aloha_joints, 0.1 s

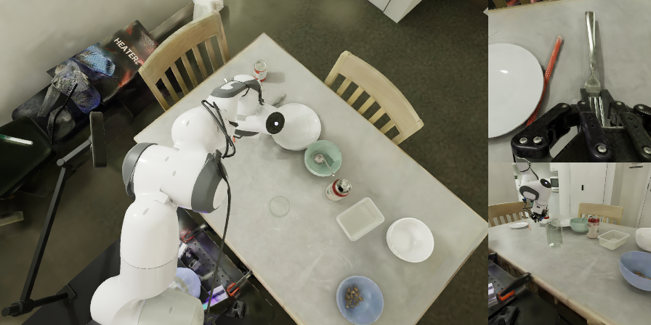R joints 33 47 -10 -98 84 146 58, 628 356 25, 16 62 -77, 97 -25 0, 23. Camera 259 -50 1107, 19 20 -96, 73 -69 -1
[0.579, 0.825, -0.167, -1.718, 1.464, 2.543, 1.011, 0.26]

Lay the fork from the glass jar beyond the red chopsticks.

[0.576, 0.840, -0.166, -1.711, 1.475, 2.541, 0.996, 0.00]
